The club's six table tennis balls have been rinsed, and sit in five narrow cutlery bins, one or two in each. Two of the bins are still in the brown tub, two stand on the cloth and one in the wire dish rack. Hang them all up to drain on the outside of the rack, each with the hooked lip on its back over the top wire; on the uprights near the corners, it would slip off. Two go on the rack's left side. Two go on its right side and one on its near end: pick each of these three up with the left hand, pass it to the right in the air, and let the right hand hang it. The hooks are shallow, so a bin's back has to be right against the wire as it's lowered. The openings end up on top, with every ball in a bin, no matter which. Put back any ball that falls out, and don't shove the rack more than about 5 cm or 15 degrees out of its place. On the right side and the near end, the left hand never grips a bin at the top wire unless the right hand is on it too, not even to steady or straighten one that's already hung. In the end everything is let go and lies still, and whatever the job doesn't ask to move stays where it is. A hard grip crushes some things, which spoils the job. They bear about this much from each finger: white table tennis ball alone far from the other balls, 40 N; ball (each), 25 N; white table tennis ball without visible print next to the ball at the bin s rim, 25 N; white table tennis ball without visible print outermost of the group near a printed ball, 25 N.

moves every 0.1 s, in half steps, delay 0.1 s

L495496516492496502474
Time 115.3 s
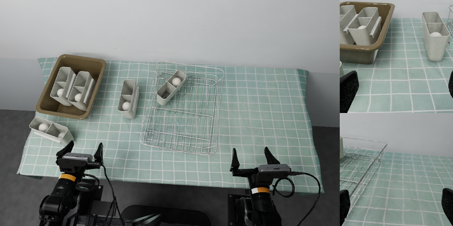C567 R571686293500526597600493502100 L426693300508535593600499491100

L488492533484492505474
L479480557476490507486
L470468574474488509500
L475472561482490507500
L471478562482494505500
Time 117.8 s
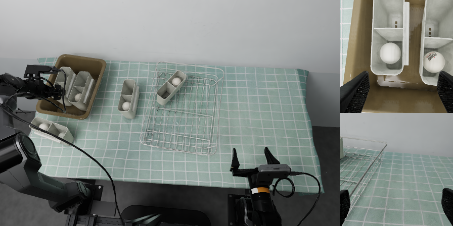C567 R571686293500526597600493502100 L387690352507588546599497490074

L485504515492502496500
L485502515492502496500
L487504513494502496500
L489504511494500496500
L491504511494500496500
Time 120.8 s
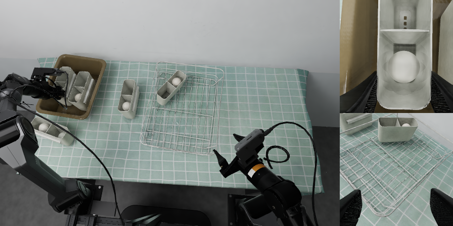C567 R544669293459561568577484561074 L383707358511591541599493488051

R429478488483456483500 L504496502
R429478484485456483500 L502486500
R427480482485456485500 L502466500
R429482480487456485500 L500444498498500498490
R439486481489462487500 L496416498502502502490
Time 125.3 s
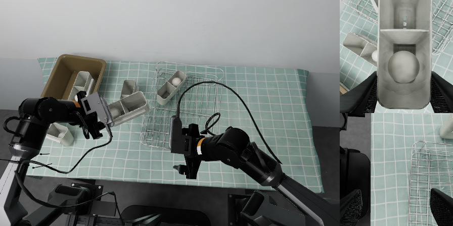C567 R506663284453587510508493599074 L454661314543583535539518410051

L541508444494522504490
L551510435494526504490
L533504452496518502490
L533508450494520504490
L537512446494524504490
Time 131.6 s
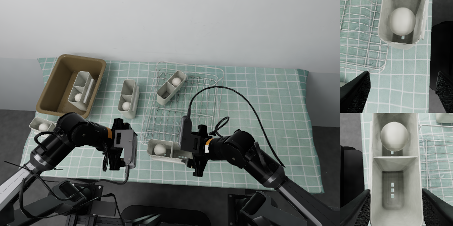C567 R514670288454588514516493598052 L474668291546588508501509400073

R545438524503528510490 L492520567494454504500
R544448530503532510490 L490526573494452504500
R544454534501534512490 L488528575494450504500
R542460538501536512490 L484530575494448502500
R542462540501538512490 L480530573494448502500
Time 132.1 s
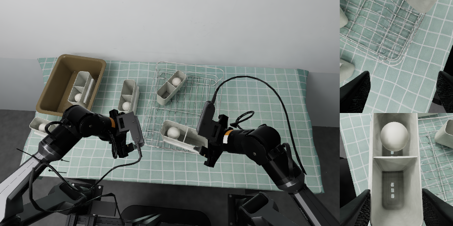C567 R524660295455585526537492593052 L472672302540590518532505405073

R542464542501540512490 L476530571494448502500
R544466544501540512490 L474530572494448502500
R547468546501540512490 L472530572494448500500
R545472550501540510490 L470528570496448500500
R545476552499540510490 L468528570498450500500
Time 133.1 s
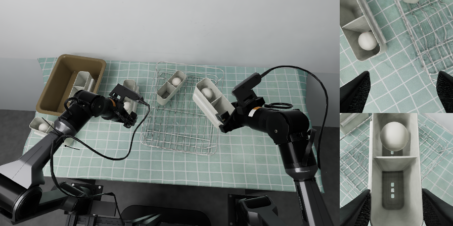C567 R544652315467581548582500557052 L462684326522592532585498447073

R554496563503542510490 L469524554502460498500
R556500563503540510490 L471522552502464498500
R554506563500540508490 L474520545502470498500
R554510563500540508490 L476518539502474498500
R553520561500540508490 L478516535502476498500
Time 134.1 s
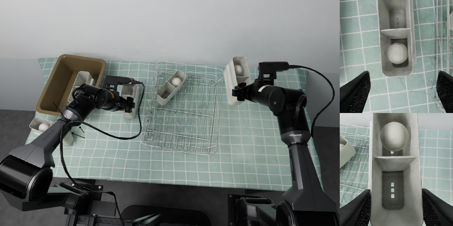C567 R565662338487581557599512506052 L455691338512592538598495483073

R529560526498518502490 L489508519502490502500
R530564528496518502490 L487508519502490502500
R527570527496518502490 L489506515502494502500
R523568523496516500490 L491502513
R521562519498514500490 L493502510
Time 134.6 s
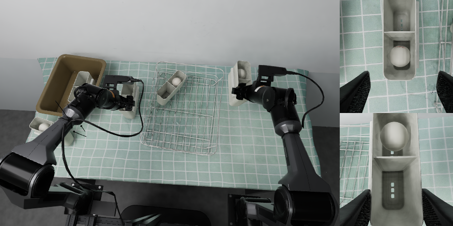C567 R569675343492583555599513493052 L454692339510592539599494488073

R519552517498510500490 L493502510
R515542513498508500490 L490502509
R513534509500506498490 L492502508
R510528507 L496500504
R508524506500504498490
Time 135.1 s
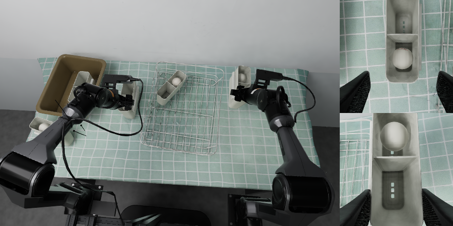C567 R572685345496585553598513487052 L453692340509592539599495488073

R506520506
R506518504500502500490
R506518504500502500490
R506518504
R506514504500504500490
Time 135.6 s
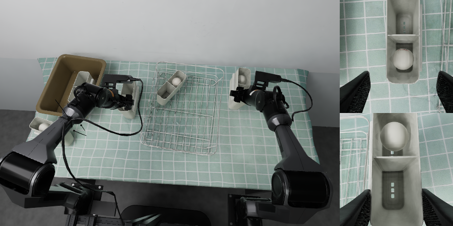C567 R573689346497585552598513485052 L453692341509591539599495488073

R506508502
R504504502
hold
hold
hold
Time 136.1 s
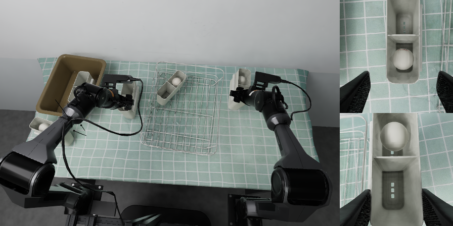C567 R573690346497585552598513483052 L453692341509591539599495488073

hold
hold
hold
hold
R492512506496498502490 L504530504502500498500
R485522515494496504490 L508560506
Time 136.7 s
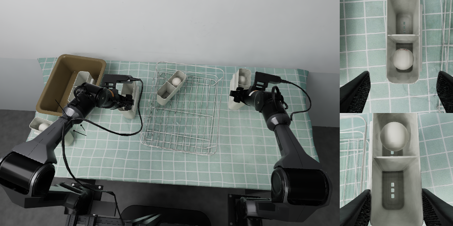C567 R573691347498585552598513483052 L453692341509591540599495488073

R481524517494496506490 L510574505502502498500
R467526518496496504490 L506572502
R455530514 L506562502
R447524515 L506548502
R449518513 L506538500
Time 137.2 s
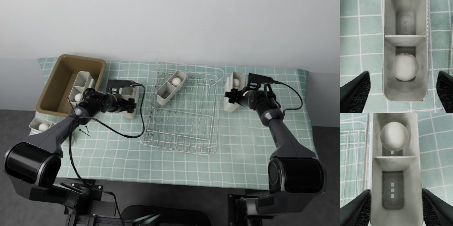C567 R569698349495587548598514484052 L454704343510590542599494489073

R462514508 L506528496
R472510504 L504522494
R480512501 L504516492498502500463
R482516501 L503512490498502500463
R484520501 L503512490498502500476
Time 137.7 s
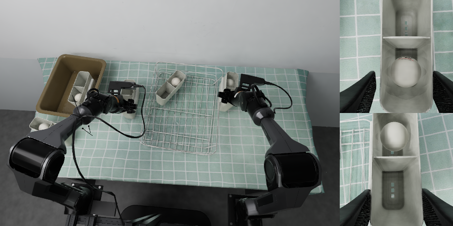C567 R564701350496587549598514483052 L454707344510590542599494489056

R486520501 L503510488496502500485
R488514501 L503510488496502500485
R488512499 L503510490496502502485
R490510497496500500523 L501502490
R490510495496500500523 L502492492498500500490
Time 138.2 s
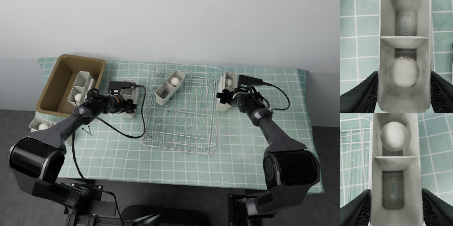C567 R563703351496586550598514484055 L454707344510590543599494488051

R492510494496500500516 L500470494
R494506494 L498448496
R497494490 L505432516498500502490
R499484486 L514422539502502502490
R501460476 L523426559502504504490
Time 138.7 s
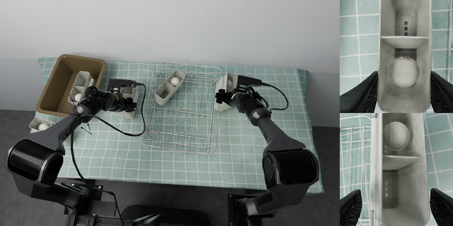C567 R562703350496587550598514483074 L455702344509591540599495488051

R502436468 L526440567500506508490
R503446474 L517462547498504508490
R503438476 L515468547498504508490
R503430478 L517470551500506508490
R501434482 L514472545500504508490
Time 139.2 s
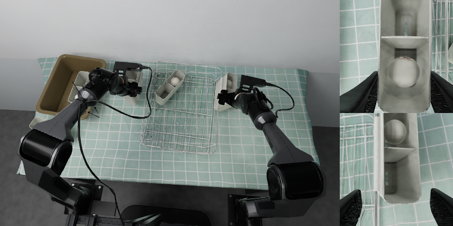C567 R563695345497588548598513483074 L460693356508591540599498486051

R501436482 L512474537500504508490
R501444482 L508478530500504506490
R501446484 L508480528500504506490
R501452488 L505480524
R500464492 L501482516
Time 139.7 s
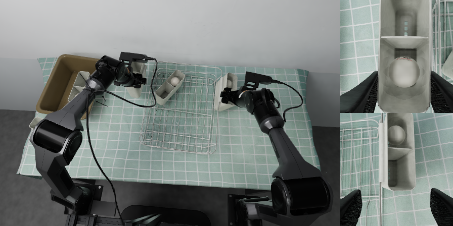C567 R563685342496588548598513483074 L463691363506592539599500484051

R502468492 L498482508
R502470494 L496484504
R500468494 L496484504
R502466494 L496484504
R502466494 L496484504
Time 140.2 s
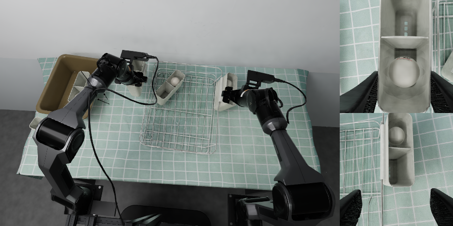C567 R563681340497588548598513483074 L464691364506592539599501483051

R502468494 L496488502
R502474496 L498492502
R500480498 L498494500
R500484498 L500494500
R500484498
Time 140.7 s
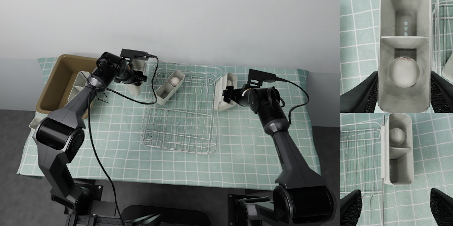C567 R563679340496588548598513483074 L463690365505592539599502483051

R500484500
R500484500
R502488500
R502492500
R502496500
hold
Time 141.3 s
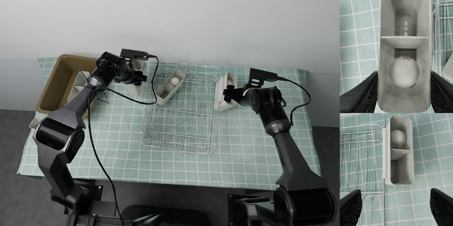C567 R563677339496587549598514483074 L463690365505592539598502483051

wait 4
L506512504502496500490
L512524505506492498490
L526538505506492498490
L538550500504494498490
L546546499
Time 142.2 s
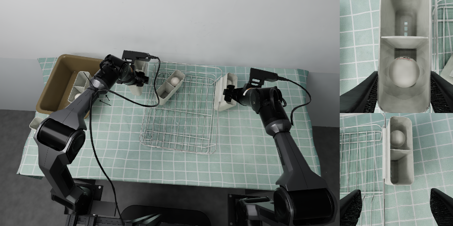C567 R563677339496587549598514483074 L466691365504591542599502485051

L546544499
L534538500
L524530501
L512528503
L508532504
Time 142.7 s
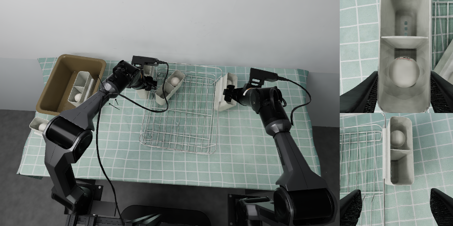C567 R563677339496587549598514483074 L472697364503591542599503486051

L508536502
L508540500
L506534500
L506528500
L506524500498500498523
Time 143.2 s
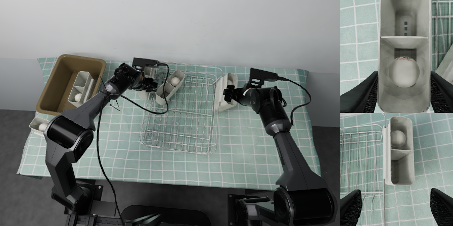C567 R563677339496587549598514483074 L472699364503590543599503486051

L506522500498500498523
L506522498498498498516
L502520496
L500516496
L498508498
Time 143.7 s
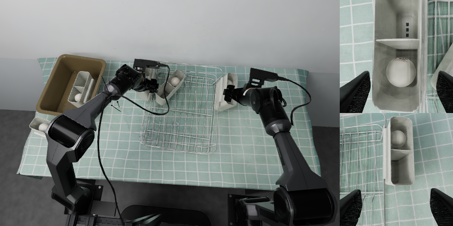C567 R563677339496587549598514483074 L473702364504590543599502486073

hold
L498490496498500500500
L498478492
L497452482
L495426474500502502500
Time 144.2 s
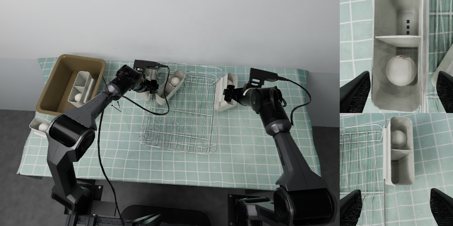C567 R563677339496587549598514483074 L473702363503591542599502487073

L476416471
L458420472
L435440476500504500500
L415460477
L423476480496502500500
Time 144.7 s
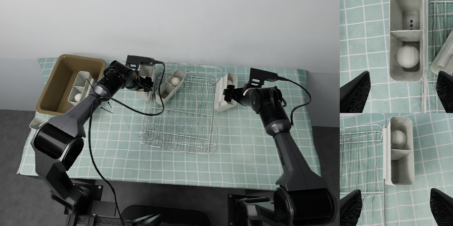C567 R563677339496587549598514483074 L467689359505590543599502485073

L423484482
L419486482498502498500
L413486483
L411486489500502496500
L411488491
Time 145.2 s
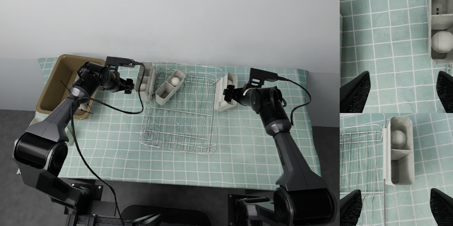C567 R563677339496587549598514483074 L451688355505592539599501485073

L409490493
L436490494
L438492495504502498500
L430494494
L415496493502502496500
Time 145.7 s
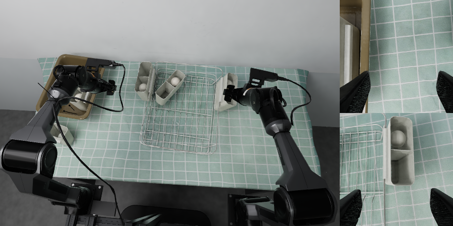C567 R563677339496587549598514483074 L435688354507592539599499485073

L434494496
L436494494
L429498490
L421500488500502496500
L421500488
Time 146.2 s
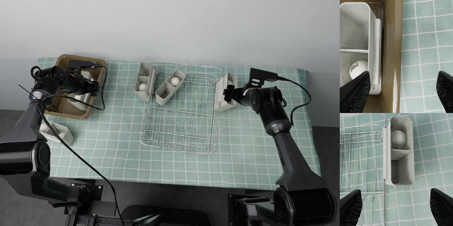C567 R563677339496587549598514483074 L420689353509591539599497485073

L435502488
L447506489
L459508490
L471506492
L477504491
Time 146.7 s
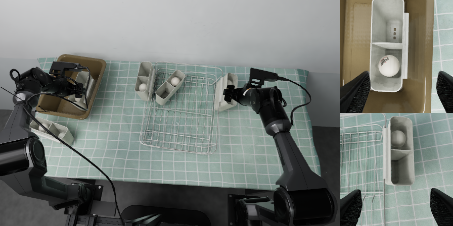C567 R563677339496587549598514483074 L408690352510591540599496485073

L480502493
L480502493498504496500
L482502495
L482500495
L482498497
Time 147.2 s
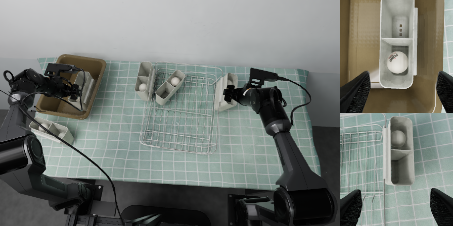C567 R563677339496587549598514483074 L404691351511591540599495484073

L484496497
L490496499
L496496498
L500494498
L500494498
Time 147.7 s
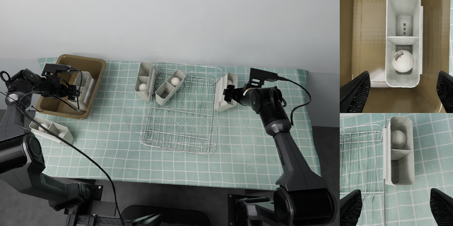C567 R563677339496587549598514483074 L402692351511591540599495484073

L500494498
L498496498
hold
hold
hold
